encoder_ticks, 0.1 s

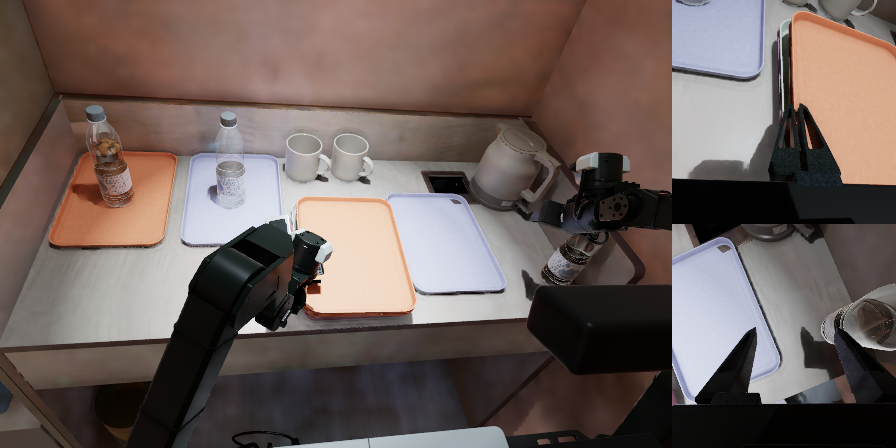R joints -7 109 -68 13 -9 14, 416 -392 172, 61 -20 -77, -37 -93 -6, 69. L joints -37 127 -42 -52 20 -35, 434 105 63, 87 -14 -48, 1 -96 29, 2. Camera -123 189 719, 68 -18 -71, -11 -98 14
1973,3289,1271,2200,1951,2208,69,1622,3492,1565,1457,2281,1652,2

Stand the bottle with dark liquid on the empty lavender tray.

1958,3193,1306,2186,1877,2223,70,1622,3492,1565,1457,2281,1652,0
